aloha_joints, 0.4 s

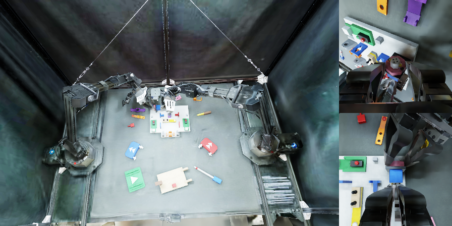R joints -32 31 -6 22 41 -44, 250 42 53, 2 49 -87, 100 -2 1, 0. L joints 54 31 5 -44 68 -112, 254 92 43, -47 -47 -74, 85 -3 -52, 31. Camera -269 8 1036, 44 -1 -90, -5 -100 -2
[0.940, 0.544, 0.081, -0.773, 1.188, -1.963, 0.48, -0.557, 0.539, -0.113, 0.387, 0.716, -0.763, 0.00]

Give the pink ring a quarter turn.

[0.880, 0.420, 0.235, -0.718, 0.934, -1.903, 0.45, -0.554, 0.540, -0.116, 0.394, 0.712, -0.764, 0.00]
